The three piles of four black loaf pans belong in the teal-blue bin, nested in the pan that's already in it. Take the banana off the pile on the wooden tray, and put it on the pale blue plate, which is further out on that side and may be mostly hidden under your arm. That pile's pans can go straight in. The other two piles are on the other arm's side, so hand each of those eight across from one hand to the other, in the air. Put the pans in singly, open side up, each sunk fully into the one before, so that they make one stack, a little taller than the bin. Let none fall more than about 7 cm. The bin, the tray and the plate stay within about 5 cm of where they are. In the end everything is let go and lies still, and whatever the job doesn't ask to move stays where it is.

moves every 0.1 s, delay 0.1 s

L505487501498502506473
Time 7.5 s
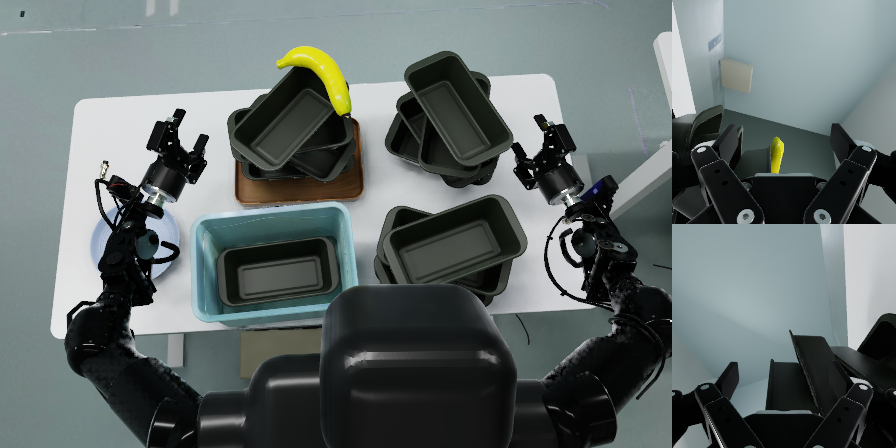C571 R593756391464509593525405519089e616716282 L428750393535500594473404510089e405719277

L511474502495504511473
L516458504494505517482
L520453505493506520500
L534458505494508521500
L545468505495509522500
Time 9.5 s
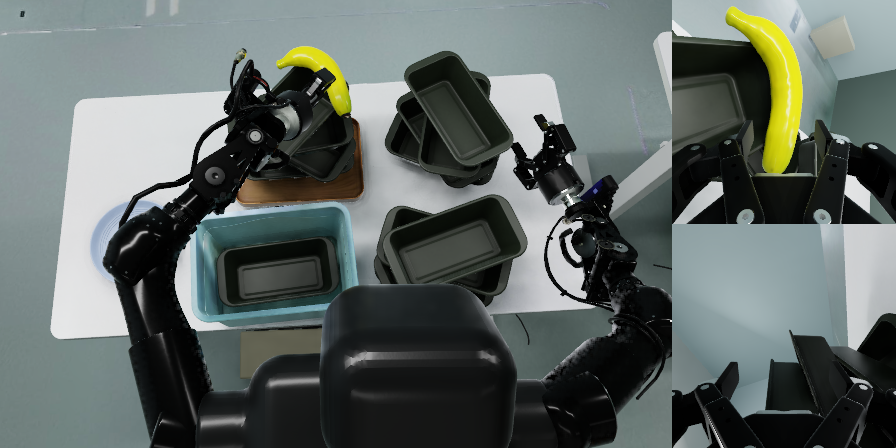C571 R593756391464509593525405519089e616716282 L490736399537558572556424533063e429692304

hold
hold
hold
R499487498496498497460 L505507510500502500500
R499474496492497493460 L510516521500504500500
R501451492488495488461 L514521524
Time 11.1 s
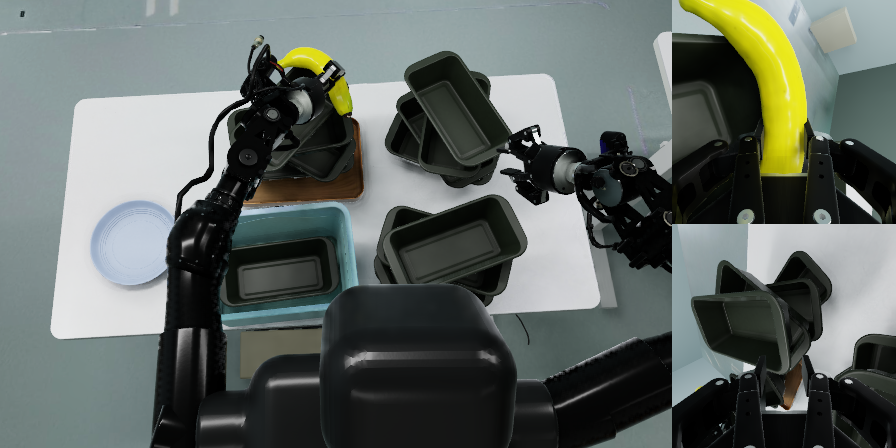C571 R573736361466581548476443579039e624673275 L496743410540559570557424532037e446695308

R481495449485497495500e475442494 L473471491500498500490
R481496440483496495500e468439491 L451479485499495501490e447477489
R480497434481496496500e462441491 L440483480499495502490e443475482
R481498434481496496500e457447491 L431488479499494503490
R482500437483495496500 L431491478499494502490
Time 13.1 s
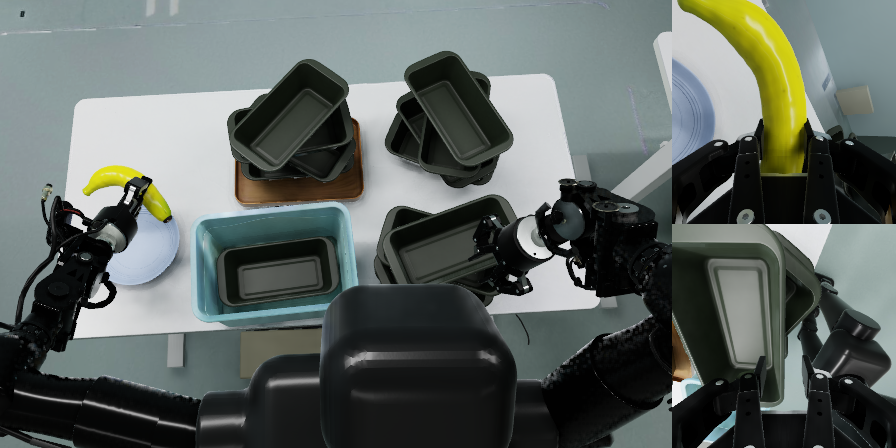C571 R558739312472596496464493593039e586632273 L397766356510558581543424549037e390685261

Re480496503 L468548466499496499490
Re477495503 L481543478
L492539488
L500521497
L502509498
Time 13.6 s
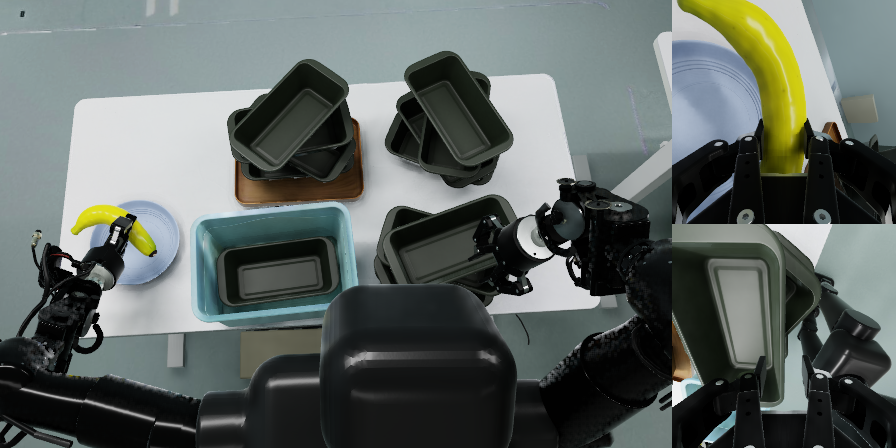C571 R558739312472596496464493593039e582631273 L388783347508558581541424551037e390693262

hold
hold
hold
hold
hold
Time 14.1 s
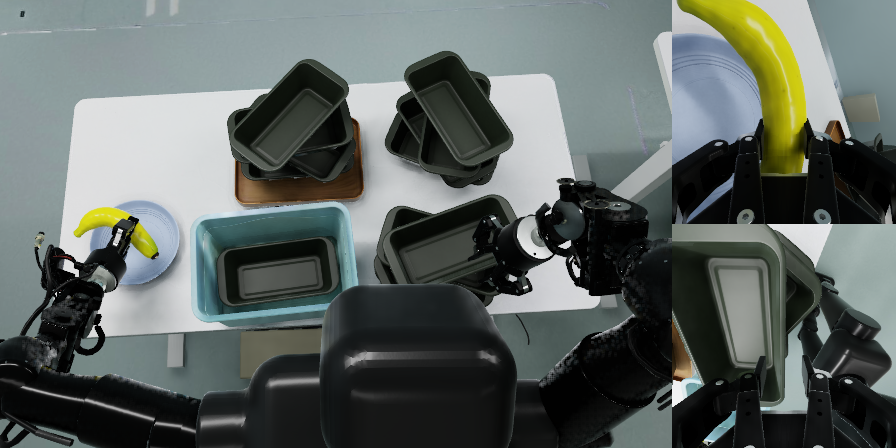C571 R558739312472596497464493593039e581631274 L388784347508558581540424551037e390695263

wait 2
R497516501 L500516500
R495532501 L500533500
R497534497498500500487 L503536498
R498527496498500500487 L504530497
R499515498499500499466e493506513 L502516498499500499522
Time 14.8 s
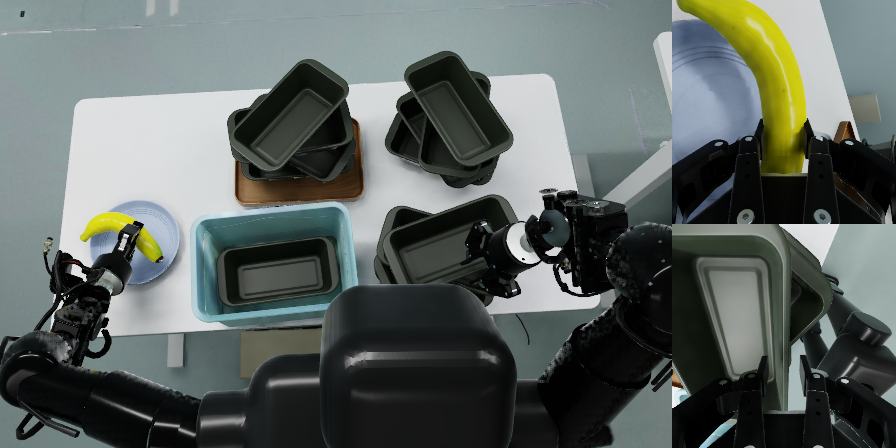C571 R556749313471596497465492593031e580634281 L388794348508558581540424551037e392702265

R500506497499500499473e492502505 L502507498499500499522
R500501499500500500485 L500501500500500500517e499503494
R501501498499499500488 L500500500e498503493
R501485498499499500488 L498487491
R501471497499500500488 L498471487
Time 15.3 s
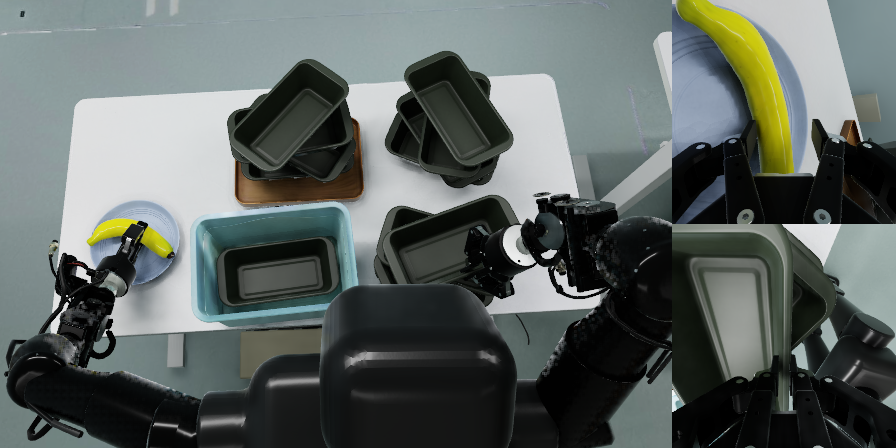C571 R556750312471596497464492593012e578635283 L389797347509558581539424551057e393704264

R494466504502498501490e491485474 L500458492500502502500
R488468509504496502492e487488479 L505456495500504504500
R473479521509491504492 L519456508500509507480
R459488528512487506492 L530459518499513510480
R448498532513484508492 L541462530499516511487
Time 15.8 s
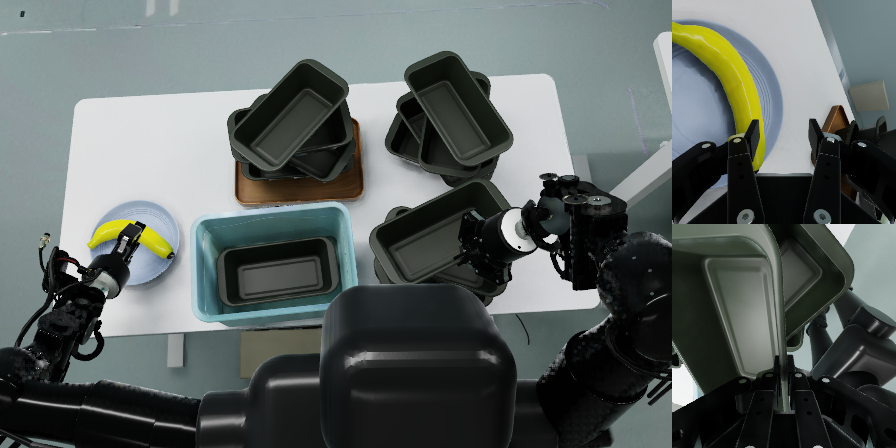C571 R545736319465594503455481587009e574631277 L396779344513563576551430550040e389688259

R446505533513483508492 L544465534499518512500
R445510532513482508492 L551464534500521512500
R445511532513482508492 L556463532501522513500
R454510526511486507492 L558460528503524513500
R463508520508489506492e496518523 L559458524504525513500
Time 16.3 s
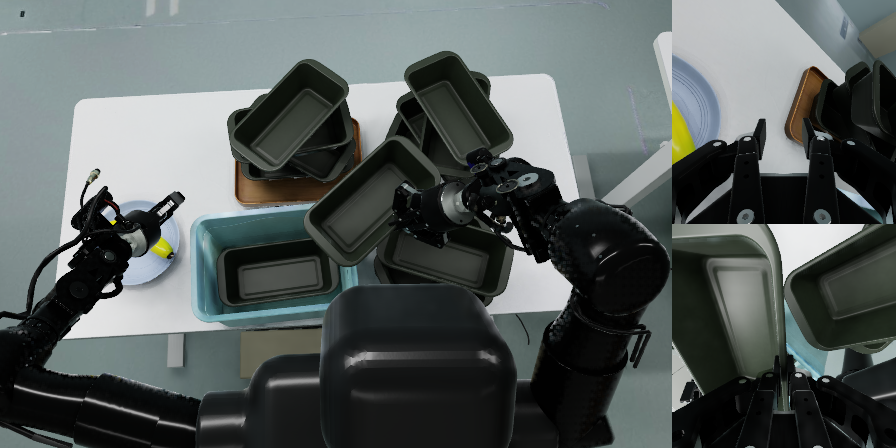C571 R518739335450585512437454563009e568637288 L420764357524570567579446529039e391683264

R481505510504494503492e502511513 L557457520504525513500
R494501504 L559456517505526513500
L558455514505527514500
L559455512505527514500
L559454511506526513500e518495530
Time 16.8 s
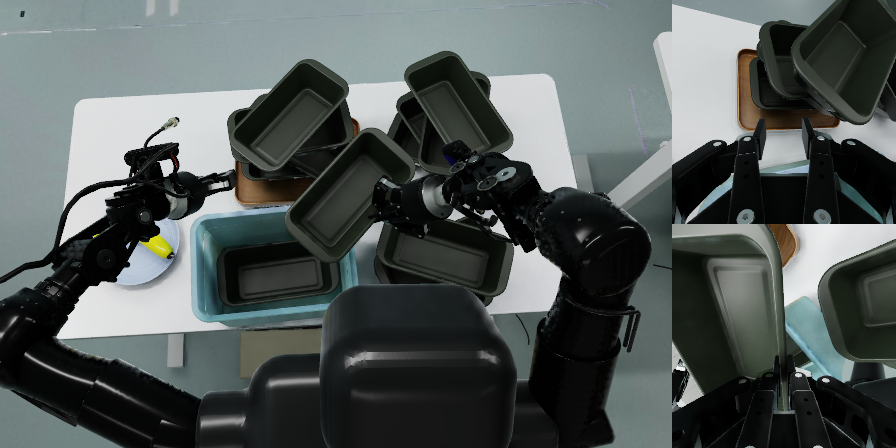C571 R514741337447584512435451558009e567641293 L448746362535576554593466488039e397679276

L560456508505526513500e523492533
L561461502503525514500
L562461500503525516500
L564462494502524516500
L565465490501522516500
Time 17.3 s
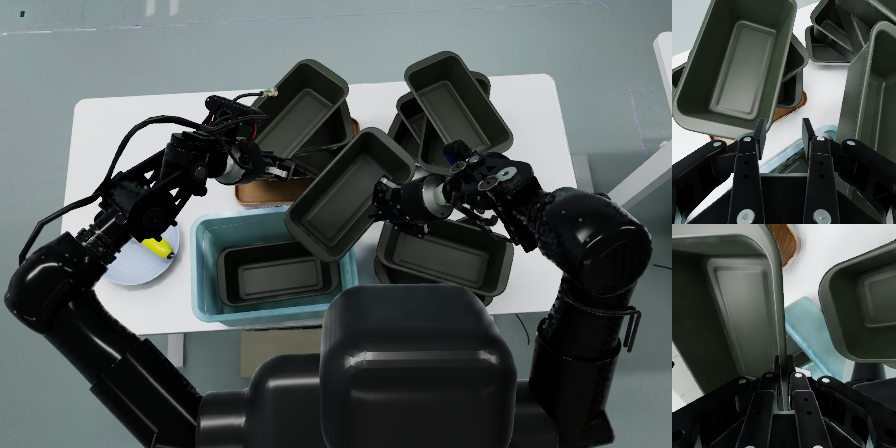C571 R514740337447584512435451558009e567641293 L473731362536585539586486451039e410672289

L554473491501518513500e557453513
L543477494502515510500
Re505501502 L523481501504508506500
Re505501501 L512488502504504502500e513489498
L503496502
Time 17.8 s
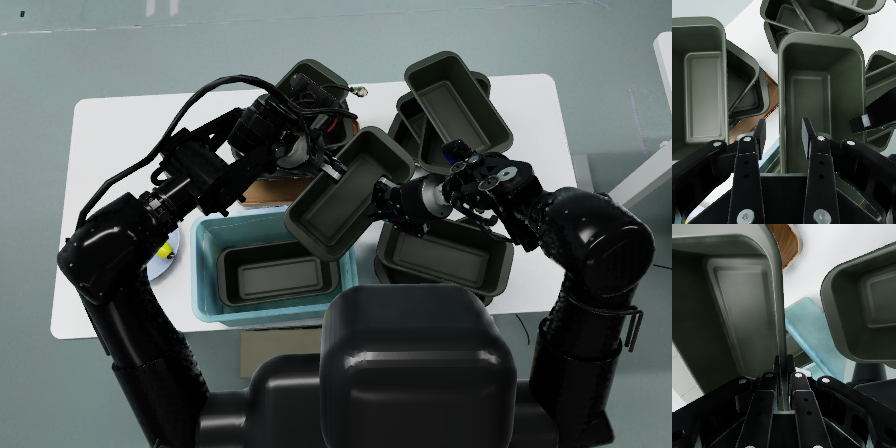C571 R514740337447584513436450558009e567641293 L492722358528591530574499433039e432655295

L504496502
L504497502
L504498502
hold
hold
